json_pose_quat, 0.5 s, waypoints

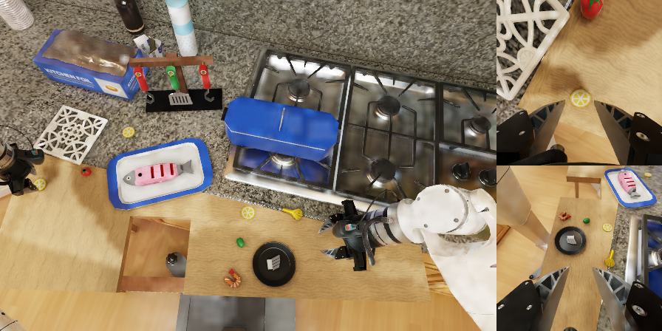R 303 -232 121, -5 53 -85, 99 11 0, 42. L 446 573 30, -4 9 -100, -91 -41 0, 50. Camera 174 -56 849, 40 2 -92, 5 -100 0
{"right": {"position": [0.303, -0.232, 0.121], "rotation": [0.203, -0.641, -0.716, -0.184], "gripper": 0.042}, "left": {"position": [0.446, 0.573, 0.030], "rotation": [0.026, -0.838, 0.544, 0.040], "gripper": 0.050}}

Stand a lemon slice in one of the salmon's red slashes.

{"left": {"position": [0.444, 0.573, 0.012], "rotation": [0.025, -0.838, 0.543, 0.042]}}
